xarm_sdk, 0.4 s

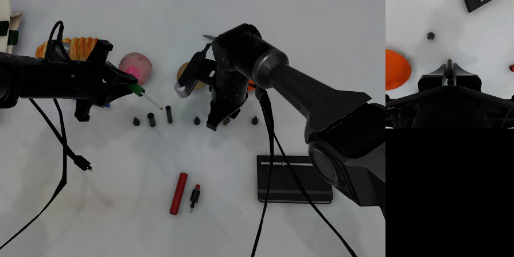R 415 -39 53, 1 3 -100, -87 49 1, 10. L 417 142 166, 35 -68 -64, -57 39 -72, 14. Camera -1 6 841, 44 2 -90, 0 -100 -3
right.set_servo_cartesian([415.0, -39.3, 52.9, 179.7, 1.5, -119.4])
right.set_gripper_position(87)
left.set_servo_cartesian([417.0, 141.8, 166.0, -131.6, -14.6, -140.2])
left.set_gripper_position(123)

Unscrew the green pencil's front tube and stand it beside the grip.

right.set_servo_cartesian([417.7, -42.0, 50.1, 179.8, 1.3, -119.7])
right.set_gripper_position(0)
left.set_servo_cartesian([417.0, 141.8, 166.0, -131.6, -14.5, -140.3])
left.set_gripper_position(0)
